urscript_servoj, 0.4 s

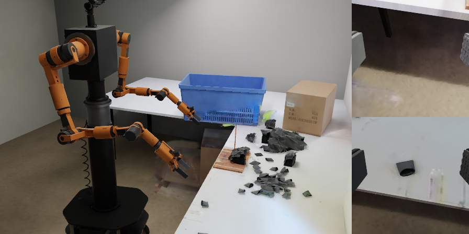R joints 111 -77 -87 -78 18 52 -9, 610 -390 181, 74 2 -67, 2 -100 0, 73. L joints -81 -89 103 -101 16 45 -21, 561 402 138, 75 2 -66, 3 -100 0, 73. Torso joints 112. Base. Camera 835 -1805 987, -19 92 -34, 98 20 0
servoj([1.9327, -1.3358, -1.5200, -1.3643, 0.3169, 0.9131, -0.1510]) # right
rq_move(0) # right
servoj([-1.4062, -1.5554, 1.7931, -1.7602, 0.2877, 0.7825, -0.3590]) # left
rq_move(0) # left
set_torso([0.112])
set_base([0.000, 0.000, 0.0000])

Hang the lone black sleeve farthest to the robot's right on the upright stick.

set_base([0.020, -0.001, 0.0178])
